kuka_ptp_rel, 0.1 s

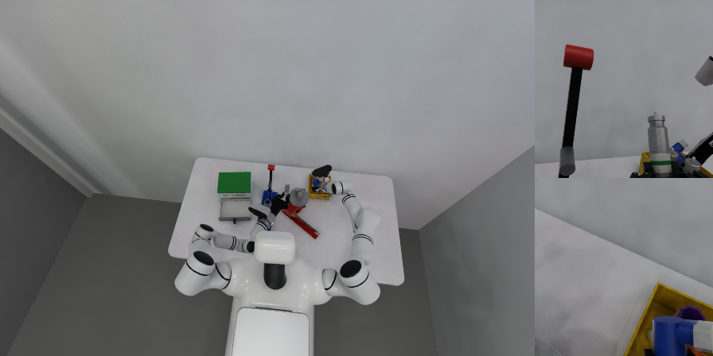R joints 56 94 -128 -34 74 40 -13, 558 -211 69, 48 15 -87, 41 -91 7, 32. L joints -44 -113 -5 -68 63 58 33, 452 -38 157, 85 -50 -16, -46 -86 21, 21. Camera -170 18 1379, 51 3 -86, 6 -100 0

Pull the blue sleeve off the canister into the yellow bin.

R: PTP_REL {A1 0.01, A2 0.51, A3 0.19, A4 0.97, A5 0.31, A6 -0.40, A7 -0.83}
R: GRIP(17.6)
L: GRIP(9.0)
